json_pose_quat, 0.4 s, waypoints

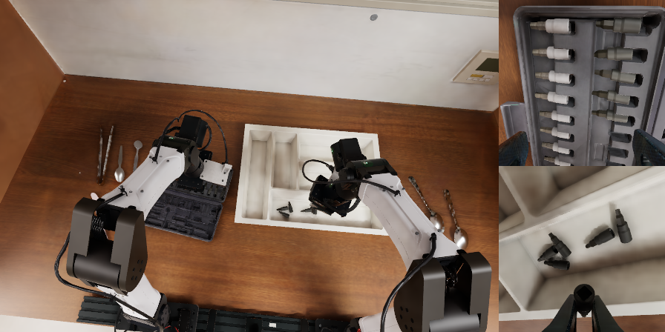R 313 -131 99, 1 28 -96, -39 -88 -26, 11. L 376 195 77, 20 -5 -98, -97 10 -21, 68. Camera 58 35 845, 43 3 -90, 10 -99 2
{"right": {"position": [0.313, -0.131, 0.099], "rotation": [0.140, -0.970, 0.196, 0.021], "gripper": 0.011}, "left": {"position": [0.376, 0.195, 0.077], "rotation": [0.059, -0.664, 0.740, -0.088], "gripper": 0.068}}

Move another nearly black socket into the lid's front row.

{"right": {"position": [0.336, -0.099, 0.110], "rotation": [0.194, -0.891, 0.358, 0.202], "gripper": 0.005}, "left": {"position": [0.354, 0.140, 0.101], "rotation": [0.094, -0.696, 0.673, -0.233]}}
